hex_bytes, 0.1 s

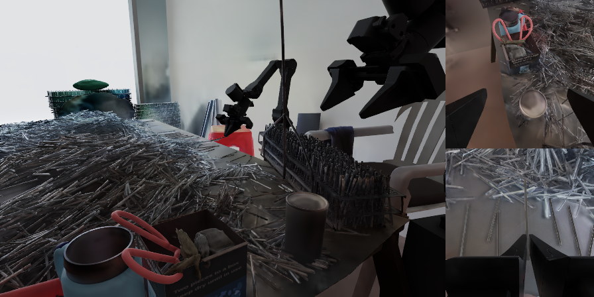R 17 252 1148, -47 72 -51, -72 1 69, 1. L 194 50 419, -72 66 -20, -27 0 96, 86. Camera 332, 0 27 96, 100 0 0

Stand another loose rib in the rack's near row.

7F97E97E38197D2864FFF800800800800800800000
